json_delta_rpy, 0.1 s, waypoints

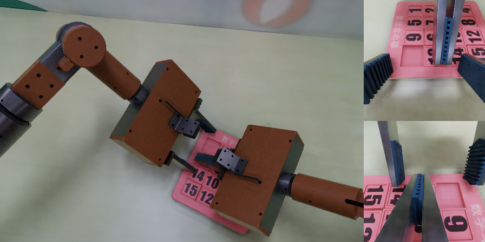R 371 -10 27, 38 68 -63, 88 -48 2, 0. L 397 0 26, -32 -62 -72, -89 46 0, 79. Camera 242 41 556, 37 -2 -93, -1 -100 1

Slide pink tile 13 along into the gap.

{"right": {"position": {"x": 2.3, "y": 5.2, "z": 10.1}, "rotation": {"roll": -0.6, "pitch": 0.6, "yaw": 0.4}}, "left": {"position": {"x": -0.7, "y": 3.8, "z": -3.1}, "rotation": {"roll": 0.4, "pitch": -0.1, "yaw": 0.5}}}
